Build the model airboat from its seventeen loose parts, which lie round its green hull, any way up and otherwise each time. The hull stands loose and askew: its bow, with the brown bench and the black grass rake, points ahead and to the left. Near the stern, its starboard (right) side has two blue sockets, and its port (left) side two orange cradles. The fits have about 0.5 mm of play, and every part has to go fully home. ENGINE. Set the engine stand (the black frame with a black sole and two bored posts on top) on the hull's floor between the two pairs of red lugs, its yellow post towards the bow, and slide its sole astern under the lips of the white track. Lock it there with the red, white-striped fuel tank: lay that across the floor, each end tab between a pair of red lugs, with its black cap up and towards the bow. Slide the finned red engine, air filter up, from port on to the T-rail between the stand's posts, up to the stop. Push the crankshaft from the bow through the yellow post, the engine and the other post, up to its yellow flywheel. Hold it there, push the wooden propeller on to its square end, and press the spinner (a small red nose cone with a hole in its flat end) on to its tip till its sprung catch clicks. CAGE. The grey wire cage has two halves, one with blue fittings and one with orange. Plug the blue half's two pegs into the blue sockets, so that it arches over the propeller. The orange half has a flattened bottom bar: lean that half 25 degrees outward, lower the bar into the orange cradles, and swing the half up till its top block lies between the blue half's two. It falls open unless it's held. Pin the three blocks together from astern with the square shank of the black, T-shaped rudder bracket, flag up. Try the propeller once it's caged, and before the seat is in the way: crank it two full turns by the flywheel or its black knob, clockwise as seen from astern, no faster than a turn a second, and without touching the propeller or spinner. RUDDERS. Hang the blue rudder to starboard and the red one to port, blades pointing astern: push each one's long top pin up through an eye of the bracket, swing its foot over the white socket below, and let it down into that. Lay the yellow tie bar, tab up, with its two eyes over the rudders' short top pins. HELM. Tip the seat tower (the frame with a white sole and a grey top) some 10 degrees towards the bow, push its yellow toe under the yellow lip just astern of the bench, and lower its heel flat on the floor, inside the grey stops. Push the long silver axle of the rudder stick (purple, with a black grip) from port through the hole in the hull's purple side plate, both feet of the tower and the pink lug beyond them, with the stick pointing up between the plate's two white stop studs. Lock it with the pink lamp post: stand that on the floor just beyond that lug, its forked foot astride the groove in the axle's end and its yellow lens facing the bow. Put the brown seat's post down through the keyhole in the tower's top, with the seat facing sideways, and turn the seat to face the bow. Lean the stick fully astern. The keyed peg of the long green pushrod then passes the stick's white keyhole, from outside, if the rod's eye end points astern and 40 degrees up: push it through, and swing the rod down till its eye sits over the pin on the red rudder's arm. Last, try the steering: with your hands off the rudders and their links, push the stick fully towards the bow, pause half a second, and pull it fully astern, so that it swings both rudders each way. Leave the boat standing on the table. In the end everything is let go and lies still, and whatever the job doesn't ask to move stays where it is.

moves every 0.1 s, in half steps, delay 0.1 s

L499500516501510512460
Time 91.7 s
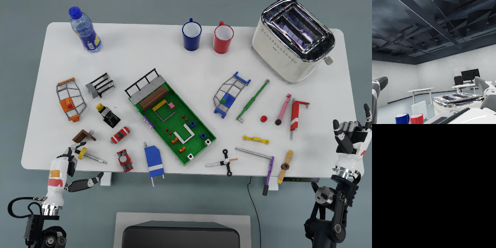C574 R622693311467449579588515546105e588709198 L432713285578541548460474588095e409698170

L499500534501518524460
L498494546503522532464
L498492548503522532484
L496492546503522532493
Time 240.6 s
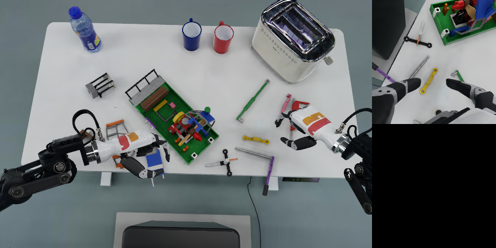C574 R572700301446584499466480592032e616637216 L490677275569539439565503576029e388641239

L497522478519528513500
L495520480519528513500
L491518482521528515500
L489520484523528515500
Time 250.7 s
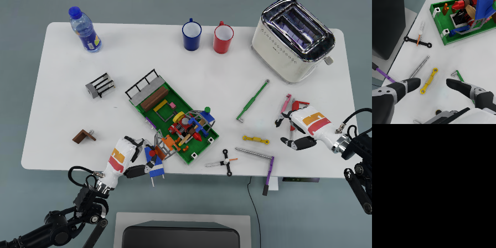C574 R572700301446584499466480592032e616637216 L481709288593532519496457590017e391692217

L514512505e527538473
L512514501496498496490
L510512502
L510508506498498496490e523528479
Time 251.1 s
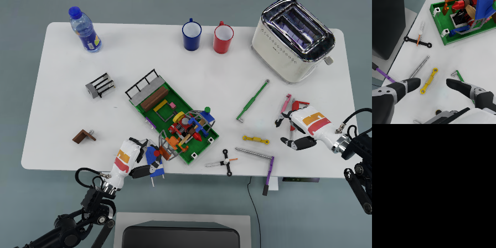C574 R572700301446584499466480592032e616637216 L483711289593531519495458591017e395698214

L510508506e527532473
L512512497
L506506498
Le508508492
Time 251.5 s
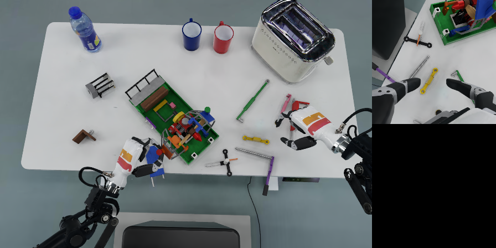C574 R572700301446584499466480592032e616637216 L485712290593530520494459591017e398702211

Le508506492
L504504496
L502502498
hold
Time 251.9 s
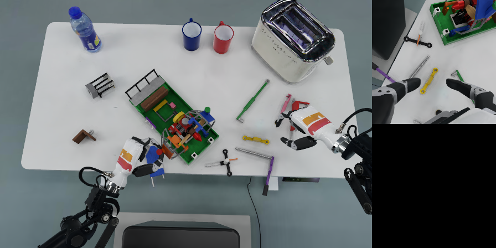C574 R572700301446584499466480592032e616637216 L485712290593530520494459591017e399702210

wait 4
L502504500
L504506500
L504508500
L502506500e521518473
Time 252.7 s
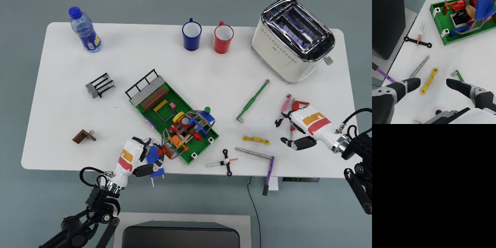C574 R572700301446584499466480592033e616637216 L485713290593529520494459591017e400703209

L502508500e525522467
L504512494
L500500500500500500490
L500500500
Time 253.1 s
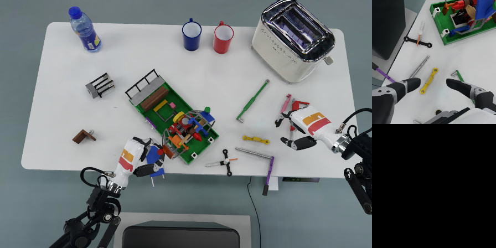C574 R572700301446584499466480592033e616637216 L486713290594529520493458590017e403706206

hold
hold
hold
L500502498496500498490
L500500498492500498490
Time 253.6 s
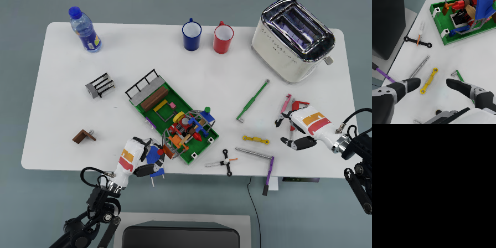C574 R572700301446584499466480592033e616637216 L485713290593529520493458591017e403706206

hold
Le506504490
Le508506490
hold
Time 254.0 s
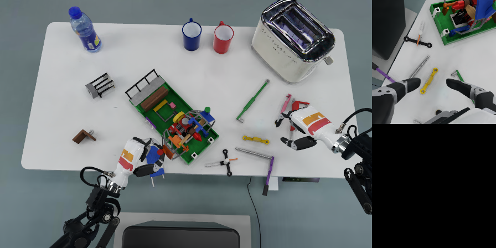C574 R572700301446584499466480592033e616637216 L485713290593530520493461592017e403706205

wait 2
L500502500
L500504498
L502504498
L500506500
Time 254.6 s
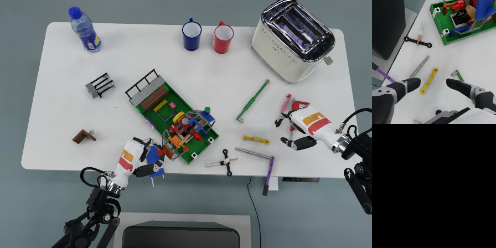C574 R572700301446584499466480592033e616637216 L485714290594529520493461592017e404706204

L500508500e515510485
L500508500e517512483
L502512500
L502512500
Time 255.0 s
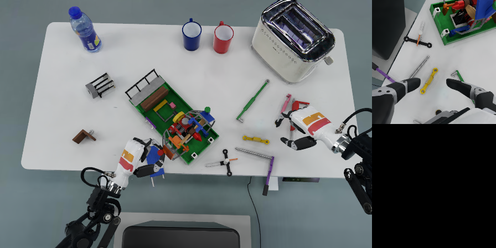C574 R572700301446584499466480592033e616637216 L486714290594529520493460592017e406708203

L500510500
L500510500
L500508500
L500506500
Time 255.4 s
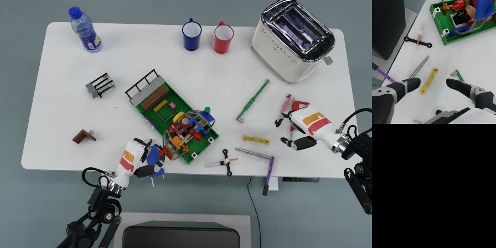C574 R572700301446584499466480592033e616637216 L486716290594530519493461592017e407708202

L500504500e512506491
L500504500e512506491
L500504500
L500504500
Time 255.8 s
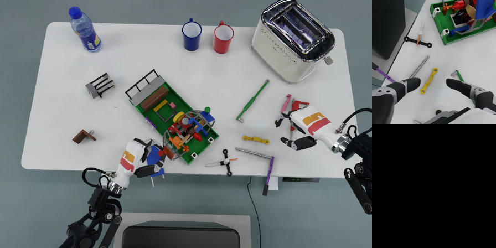C574 R572700301446584499466480592033e616637216 L486716290594529520493460592017e408709201

hold
L500500500
hold
hold
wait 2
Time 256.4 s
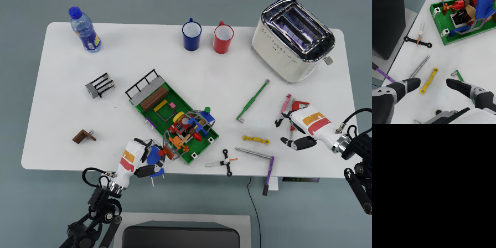C574 R572700301446584499466480592033e616637216 L486716290594529519493460592017e408709201

L502498502498500504490
L506494506494500506490
L506492508494502508490
L506494506494502508490
L508494506494502508490
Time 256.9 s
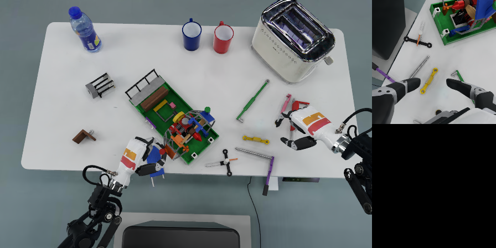C574 R572700301446584499466480592033e616637216 L487715291592534518495464593017e407709203

L508492508494502508490
L504496504
L506496504498500504490
L508494506496500506490
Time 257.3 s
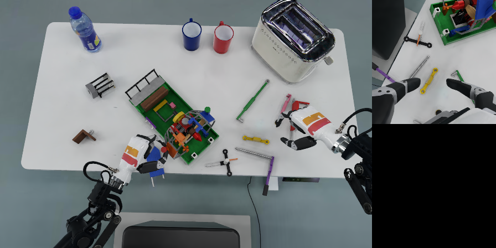C574 R572700301446584499466480592033e616637216 L488715292591538517497467594017e407708205

L508494508494500508490
L508494508494502508490
L508494508494502508490
L508494508494500508490
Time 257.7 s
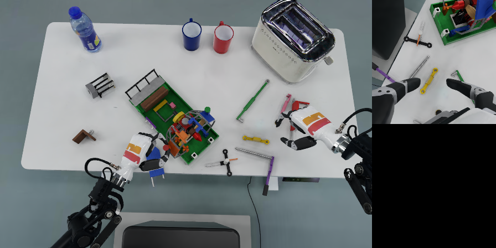C574 R572700301446584499466480592033e616637216 L490714294589544514499471596017e407708208

L508494508494500506490
L510494508494500506490
L510494510494500506490
L510494510494500506490
